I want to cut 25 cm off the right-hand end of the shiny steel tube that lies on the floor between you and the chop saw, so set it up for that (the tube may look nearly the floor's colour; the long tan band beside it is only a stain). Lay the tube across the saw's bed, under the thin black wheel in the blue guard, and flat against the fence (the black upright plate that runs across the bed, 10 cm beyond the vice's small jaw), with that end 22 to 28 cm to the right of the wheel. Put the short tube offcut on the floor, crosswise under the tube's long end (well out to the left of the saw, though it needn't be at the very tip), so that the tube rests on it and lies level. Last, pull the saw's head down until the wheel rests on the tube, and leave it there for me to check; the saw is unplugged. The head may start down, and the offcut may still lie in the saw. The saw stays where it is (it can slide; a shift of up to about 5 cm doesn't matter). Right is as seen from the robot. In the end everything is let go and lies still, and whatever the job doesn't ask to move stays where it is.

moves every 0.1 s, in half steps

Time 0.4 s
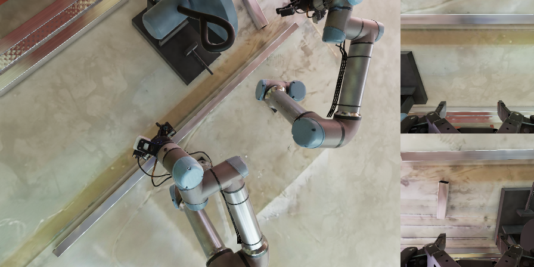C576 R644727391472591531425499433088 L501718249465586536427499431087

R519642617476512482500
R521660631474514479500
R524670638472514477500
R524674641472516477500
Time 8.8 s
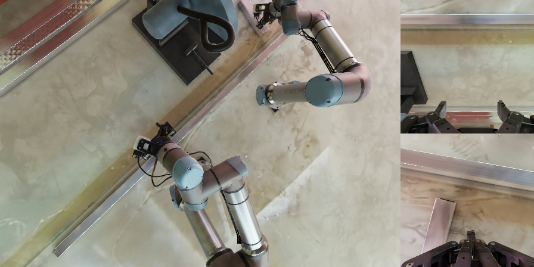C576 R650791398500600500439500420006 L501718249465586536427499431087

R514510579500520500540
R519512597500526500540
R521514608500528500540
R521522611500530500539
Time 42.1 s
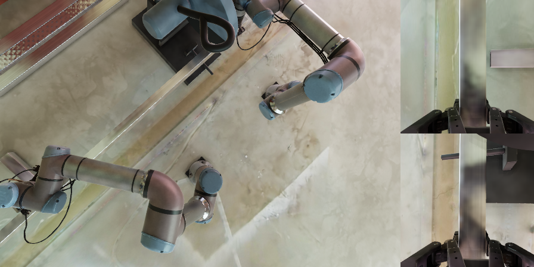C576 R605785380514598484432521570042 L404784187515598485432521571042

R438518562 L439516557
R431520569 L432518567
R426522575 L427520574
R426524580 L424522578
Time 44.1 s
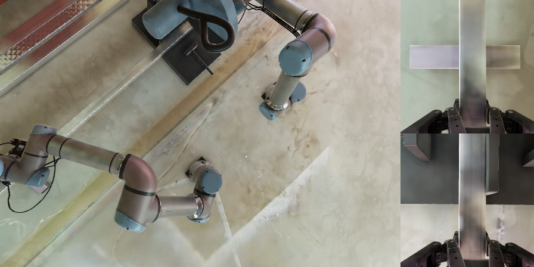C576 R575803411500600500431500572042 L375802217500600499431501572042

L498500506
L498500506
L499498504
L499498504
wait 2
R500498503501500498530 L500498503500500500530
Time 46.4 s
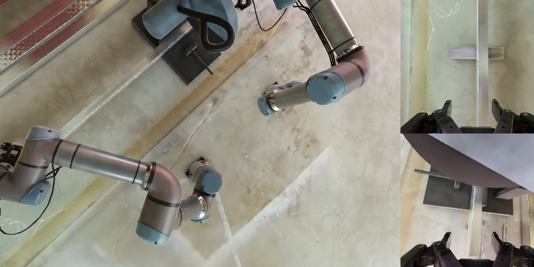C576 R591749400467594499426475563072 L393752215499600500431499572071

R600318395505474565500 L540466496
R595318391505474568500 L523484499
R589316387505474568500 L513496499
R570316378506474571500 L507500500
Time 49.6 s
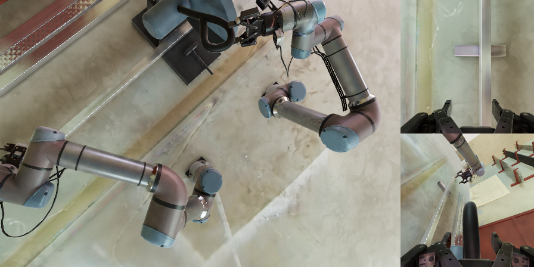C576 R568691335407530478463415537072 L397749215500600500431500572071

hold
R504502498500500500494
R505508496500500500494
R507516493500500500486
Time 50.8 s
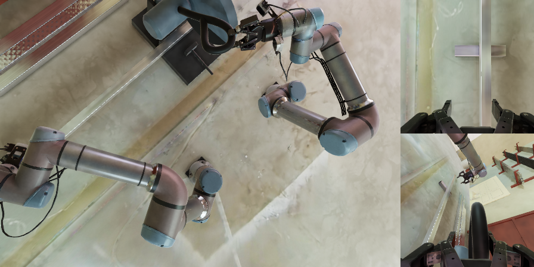C576 R571696332407529478465413535058 L397749215500600500431500572071

R521538478507500507500
R527548473510500510500
R531558468512500511500
R538574461514500515500
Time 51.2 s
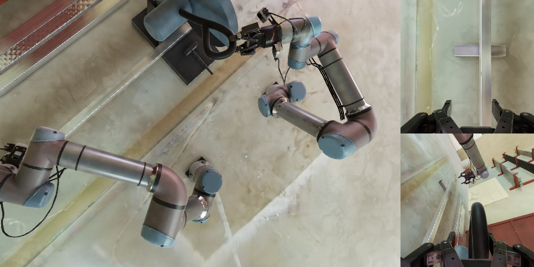C576 R574702329406526479469410532058 L397749215500600500431500572071

R542588456517502517500
R544600453520502520500
R545608451522502521500
R542602456520500520500
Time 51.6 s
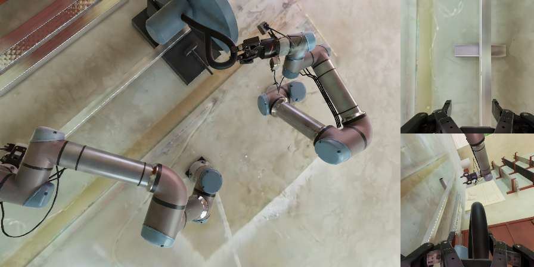C576 R579713324404519482476406524058 L397749215500600500431500572071

R537592462518500516500
R528576471515500513500
R522560476512500511500
R514544483509500509500
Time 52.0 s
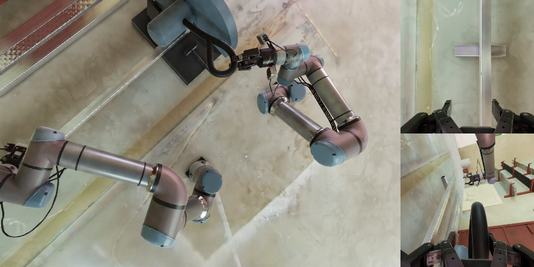C576 R583722320403515483482403518058 L397749215500600500431500572071

R511532488505500506500
R507522490
R504516495
R502510497500500500494
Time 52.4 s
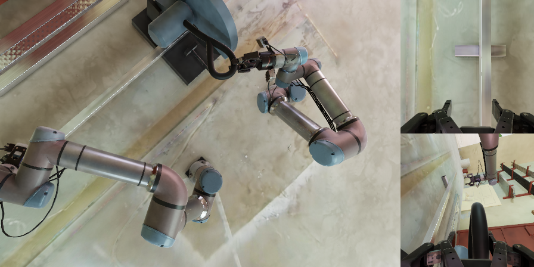C576 R584725318402513483484403516058 L397749215500600500431500572071

R501508498500500500494
R500506500500500500494
R500504500
hold
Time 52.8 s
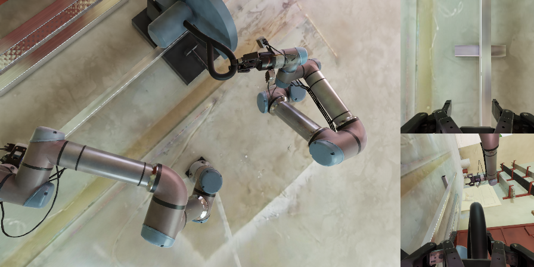C576 R584725318402513483485402516053 L397749215500600500431500572071

R500500500
hold
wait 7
R500500500500500500522
R500500500500500500522
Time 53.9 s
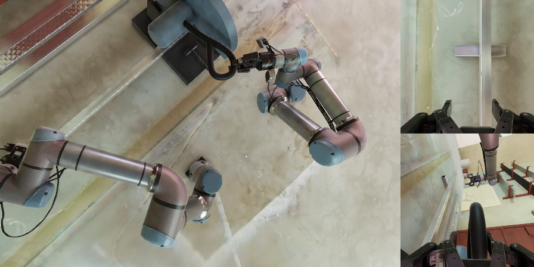C576 R584725318402513483485402516052 L397749215500600500431500572071

R499496502500500500522
R498492503498500499522
R509490504498500499512
R514490505
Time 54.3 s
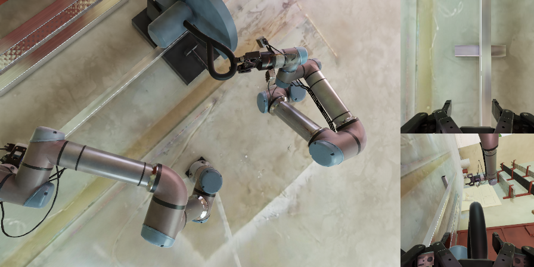C576 R584725319402513483484403516074 L397749215500600500431500572071

R521488508
R526490504
R526496526501500498500
R518496523
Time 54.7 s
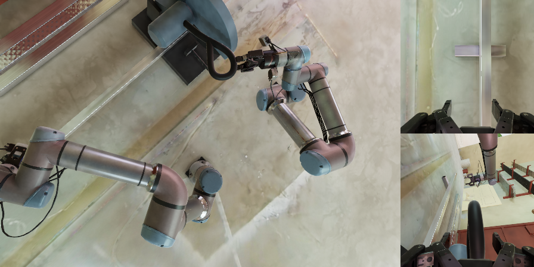C576 R587725320402514483483403517075 L397749215500600500431500572071

R513498519
R508498513
R505498506
R503496502
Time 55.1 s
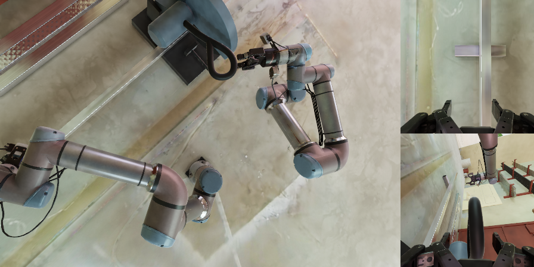C576 R588725322402514483483403516075 L397749215500600500431500572071

R502496501
R500496500
R500496500
hold
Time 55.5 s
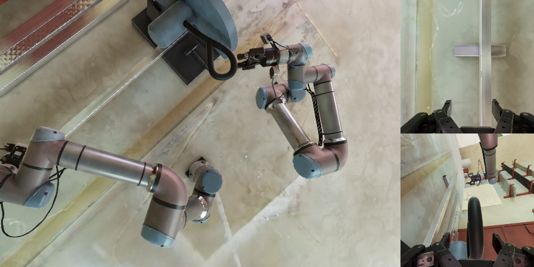C576 R588725322402514483483403516075 L397749215500600500431500572071

hold
hold
hold
hold
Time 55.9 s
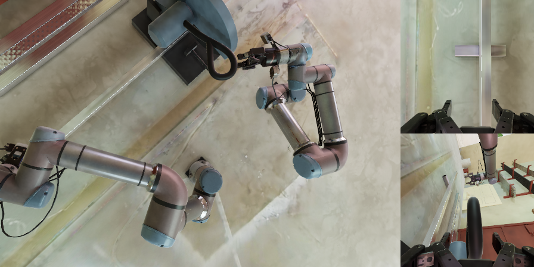C576 R588724322402514483483403516075 L397749215500600500431500572071

hold
hold
hold
hold
R503502510508502496505
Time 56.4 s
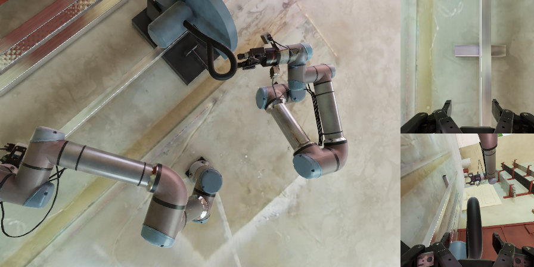C576 R588724322402514483483403516075 L397749215500600500431500572071

R505504521515504493505
R509504539528506485505
R515500555540508479505
R525500572550510472500
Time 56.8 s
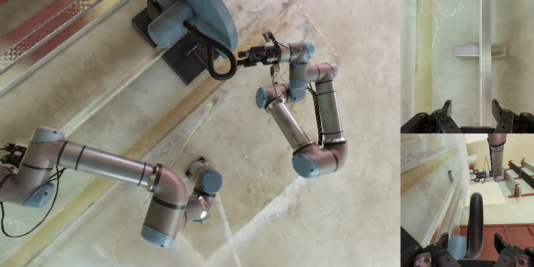C576 R589725326403521487478403507080 L397749215500600500431500572071

R533500585559510466500
R547498595568508457500
R559496604574506452500
R576492606577502444500
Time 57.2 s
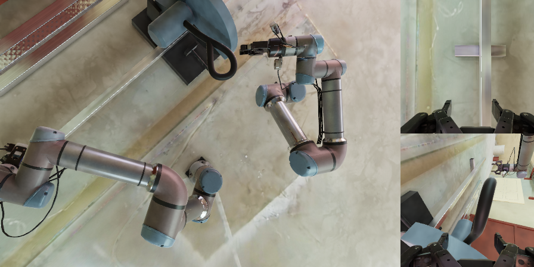C576 R594725337408538498463409482080 L397749215500600500431500572071

R589488609578500440500
R601484602576494436500
R613480596572492434500
R617476584565488433500
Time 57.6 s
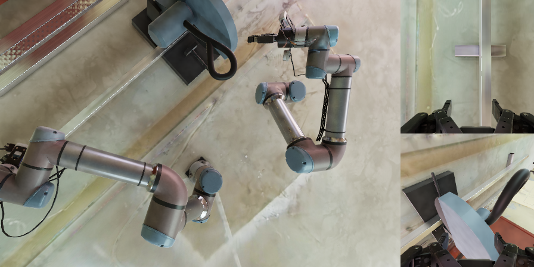C576 R605724349420559513442431456080 L397749215500600500431500572071

R621472575558486433500
R614470560549486439500
R610470549542486442500
R594472538532488452500
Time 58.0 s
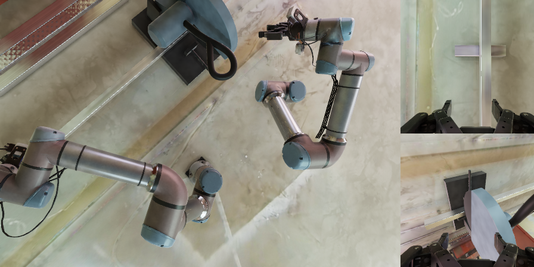C576 R618720357437574523431460440080 L397749215500600500431500572071

R581476528526490460500
R556482518517492473500
R536488511510496483500
R520492507505498489500
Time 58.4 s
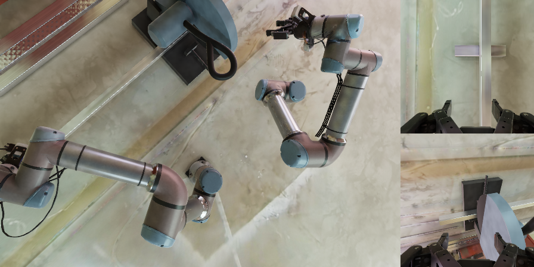C576 R626718360446579528429474434080 L397749215500600500431500572071

R509496504504500495500
R506496502
R502496501
hold
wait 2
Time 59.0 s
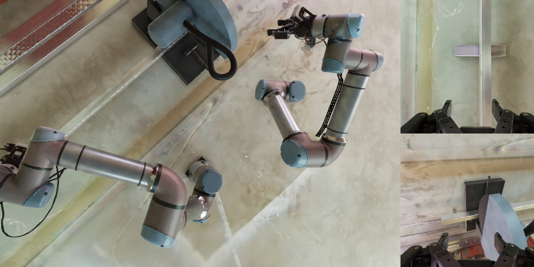C576 R627718360447580529429476434080 L397749215500600500431500572071

hold
hold
hold
hold
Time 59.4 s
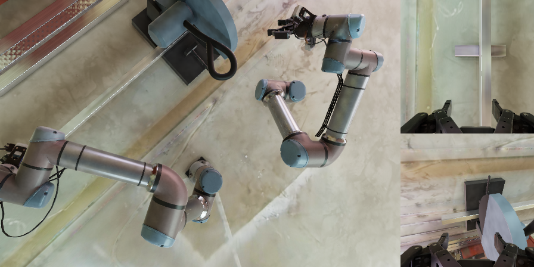C576 R627718360447580529429476434080 L397749215500600500431500572071

hold
hold
hold
hold
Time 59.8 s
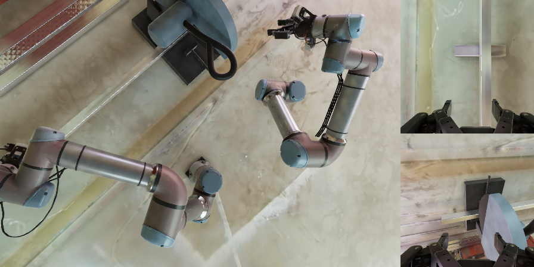C576 R627718360447580529429476434080 L397749215500600500431500572071

hold
hold
hold
hold
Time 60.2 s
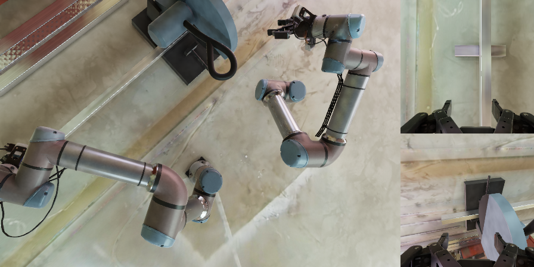C576 R627718360447580529429476434080 L397749215500600500431500572071

done
